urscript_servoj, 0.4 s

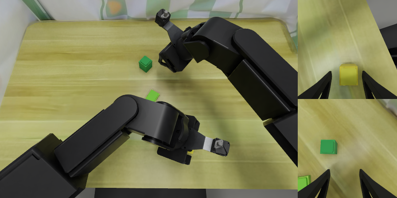R joints -44 13 46 -58 -37 23 54, 566 -39 73, 33 42 -84, 78 -62 0, 51. L joints 30 -6 -52 77 30 -61 -62, 311 -95 50, -16 -51 -85, -95 31 0, 52. Camera 290 3 473, 32 2 -95, 3 -100 -1
servoj([-0.7647, 0.2323, 0.8025, -1.0158, -0.6387, 0.3955, 0.9423]) # right
rq_move(126) # right
servoj([0.5302, -0.0973, -0.9086, 1.3420, 0.5290, -1.0571, -1.0829]) # left
rq_move(123) # left

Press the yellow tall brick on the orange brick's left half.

servoj([-0.7687, 0.2212, 0.7975, -1.0311, -0.6430, 0.3794, 0.9628]) # right
rq_move(123) # right
servoj([0.5188, -0.0917, -0.9130, 1.2949, 0.4558, -1.0683, -1.0108]) # left
rq_move(122) # left
